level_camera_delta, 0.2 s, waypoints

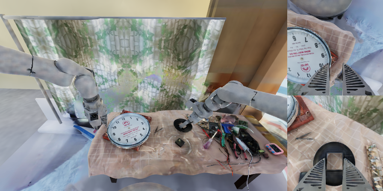R 288 613 569, -26 91 32, 79 1 61, 53. L -243 521 464, -7 98 19, -94 0 -34, 39. Base. Camera 674, 0 55 84, 100 -1 0

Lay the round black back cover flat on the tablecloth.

R514505542501501500496 L500500500500500500501 B500500500
